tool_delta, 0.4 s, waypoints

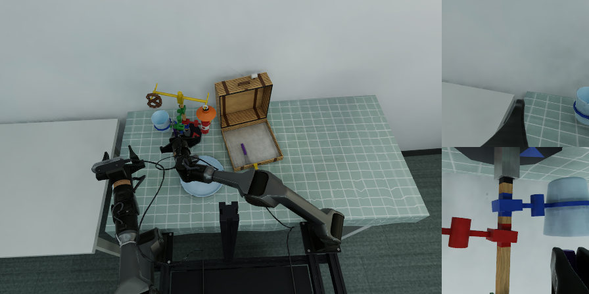R -199 852 544, -32 39 87, -94 0 -34, 11. L -350 720 393, -33 14 93, 94 4 33, 69. Camera 981, -2 87 50, 100 2 0

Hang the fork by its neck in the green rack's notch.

R501500501500500500514 L500500500500500500501
